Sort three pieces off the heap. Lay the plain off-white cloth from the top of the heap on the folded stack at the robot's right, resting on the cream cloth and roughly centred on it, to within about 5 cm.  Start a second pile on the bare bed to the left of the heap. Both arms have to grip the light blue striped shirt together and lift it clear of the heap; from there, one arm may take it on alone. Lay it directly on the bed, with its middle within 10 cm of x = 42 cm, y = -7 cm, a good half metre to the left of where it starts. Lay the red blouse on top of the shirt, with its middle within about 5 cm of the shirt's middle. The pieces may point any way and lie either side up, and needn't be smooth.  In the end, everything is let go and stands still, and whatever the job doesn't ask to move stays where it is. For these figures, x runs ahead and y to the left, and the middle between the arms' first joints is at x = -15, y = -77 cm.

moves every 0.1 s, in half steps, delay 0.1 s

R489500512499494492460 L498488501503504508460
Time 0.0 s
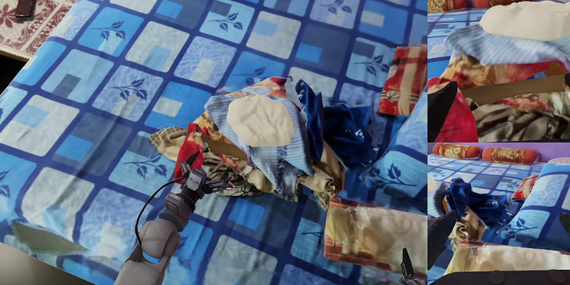C564 R621699281508524597600498492101e579712130 L504739353546527585588498453100e431733207

R479502524499486485460 L496476501505510515460
R462504545499476477460e584464505 L493456504510518524460e424478549
R454506558498470469470e609456516 L488446508513520532471e408468565
R445512563494464464482 L486444513514524535483
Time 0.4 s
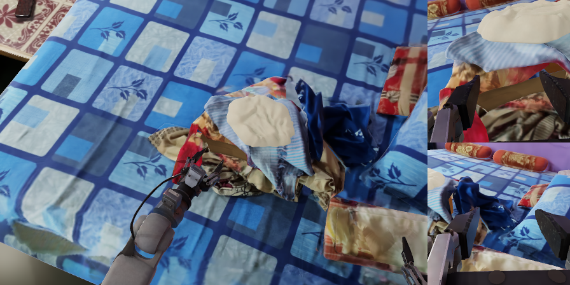C564 R616698288500524597599483504055e589708131 L502734353549530582583511446055e422730213

R444512566496464463492 L488446515515526537492
R447510567498464463500 L480458522515524539500
R444514566496464463500 L484466522515526537500
R447514567495464461500 L482478523515526537500
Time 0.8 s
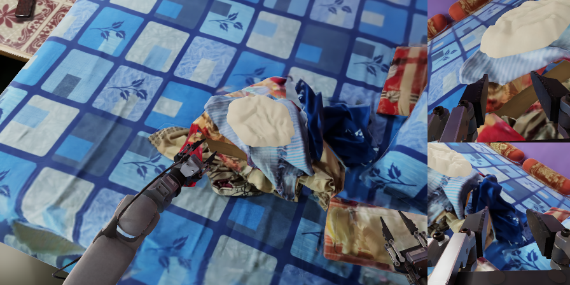C564 R604700302482529594586458529042e612698141 L499725356555536575565537434043e405720228

R447516567496464463500 L479486526515524537500
R447516567496464463500 L480494528513524538500
R449518566495464461500 L481494530515524539500e451424567
R449516568497464461500 L479498532515524539500e460426562
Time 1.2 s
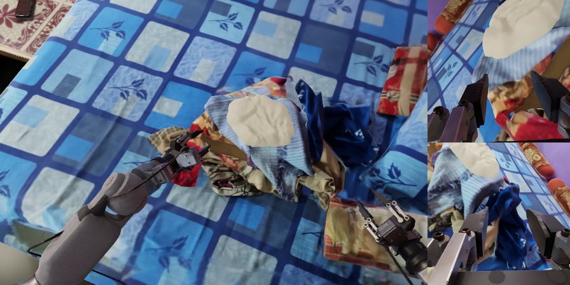C564 R592704315467539586561439551042e630687161 L496722361558544569540559430043e394707242

R449514573500464462500 L479504532514524540500
R445510574498466465500 L482504534513524538500
R447512573498466465500 L486504532513524538500
R446512571498464465500 L490508533513522538500
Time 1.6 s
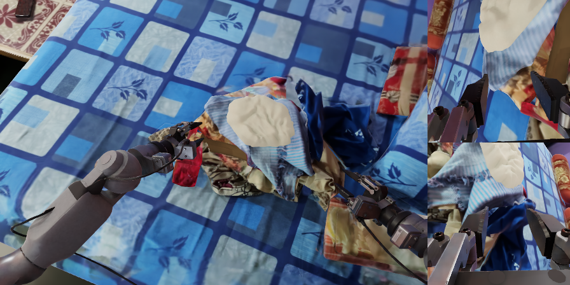C564 R580708328459551575526427564042e633692186 L492722367556553564508573432043e389695254

R450518570498466463500 L495508534513524538500
R451518572498466463500 L501510534513524538500
R448522571498464463500 L502510535514522535500
R450526570498466463500 L515516531514524535500
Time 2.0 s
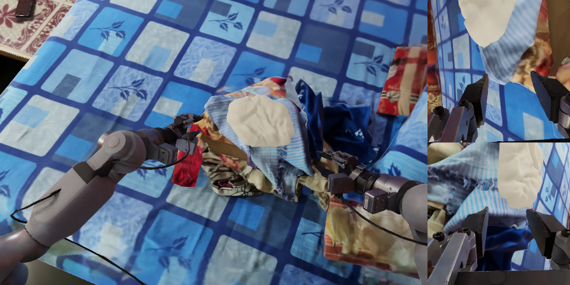C564 R569713342456564563487426566042e628693213 L492724373551562560475577442043e391690264

R452528569496466463500 L519520531512524536500
R454528564497468465500 L525520530512522534500
R458526563497472467500 L526518527510520530500
R473522543496480476500 L523516518507516521500
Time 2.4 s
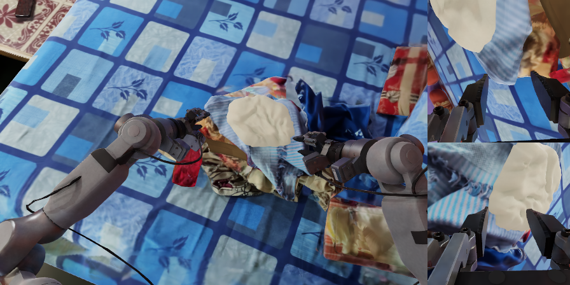C564 R558718355461576551452435560042e620687236 L495728379544568558446572456043e398690273

R483514529497486484500e481460544 L515512514505510515500
R500508517499494492500e498470520 L504508507501504508500
R502502506 L504502501
hold
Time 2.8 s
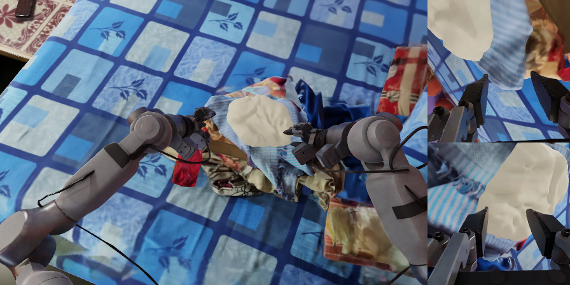C564 R554721360464581547441441556042e615682245 L498730381542571557437568462043e402690278

hold
hold
hold
R516506509502496499500
R529512517503492497500
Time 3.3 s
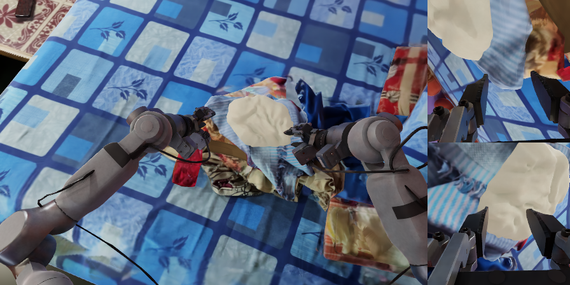C564 R554721360464580547441441555042e615682245 L498730382541571557437568462043e402690278

R541516520502496495500
R536514519505496496500
R521508512
R511504502e504488501
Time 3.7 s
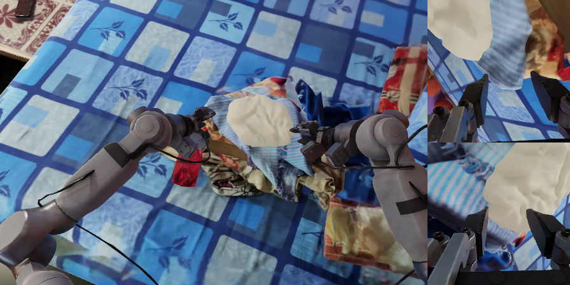C564 R560723364463580548437441550042e616681245 L498730381541571557437568461043e402690278

Re504488501
hold
hold
hold
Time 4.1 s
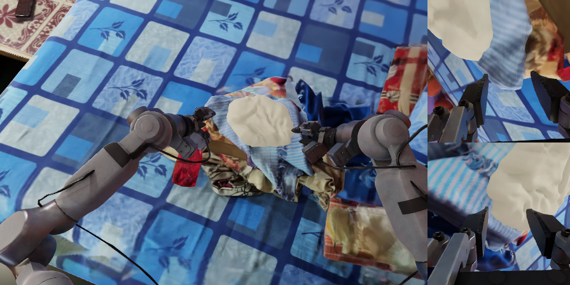C564 R561724364464580548437441550042e616680245 L498730381541571557437568461043e402690278

hold
R493512511
R484524520499498498500
R478532522
R480532522500498500500
R487530519
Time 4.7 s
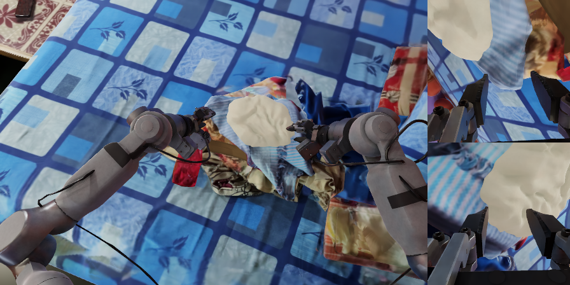C564 R558728368464580548436441549042e613681248 L498730381541571557437568461043e402690278

R490530514
R489528512
R489528510e492492509
R493520504499500498460e499490504
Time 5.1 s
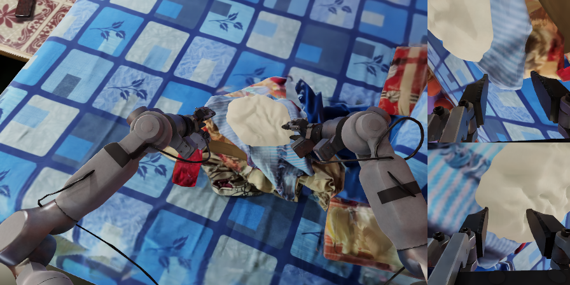C564 R555732371463580548436441549042e610681250 L498730381541571557437568461043e402690278

R500510500499500498460
R503508497499500498468
R504514494497498497486
R504514494497500497491
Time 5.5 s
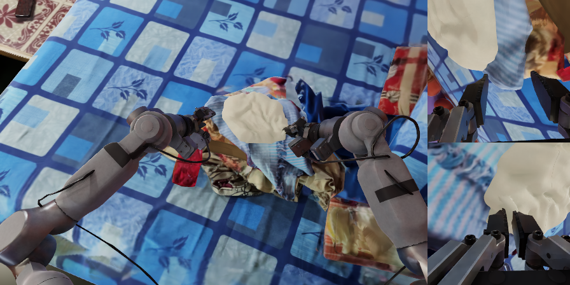C564 R554732372463579549436440548010e610680251 L498730381541571557437568461043e402690278

R504514494497500499491
R504514494497500499491
R504496494
R504476494
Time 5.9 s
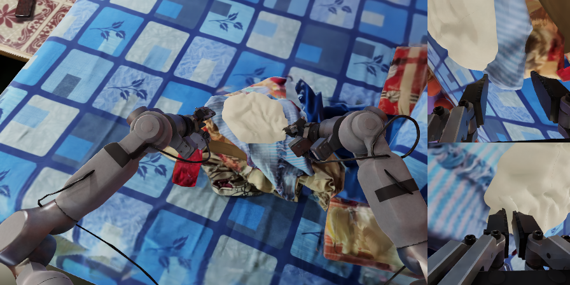C564 R554732372463579548436440548010e610679251 L498730381541571557437568461043e402690278

R505452496
R501432502
R499412503
R499400503
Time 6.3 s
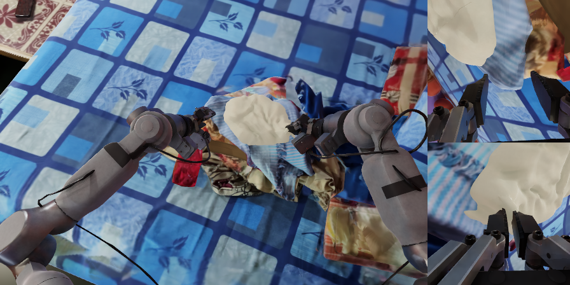C564 R555724371464581547435442550010e611676252 L498730381541571557437568461043e402690278

R503390501
R504388499
R504394494
R506400492e516438499
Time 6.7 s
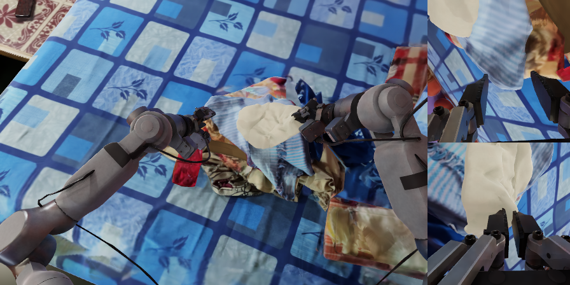C564 R556705369464581547435442550010e612667254 L498730381541571557437568461043e402690278

R506422494e518440496
R509444497
R502472499
R500488500
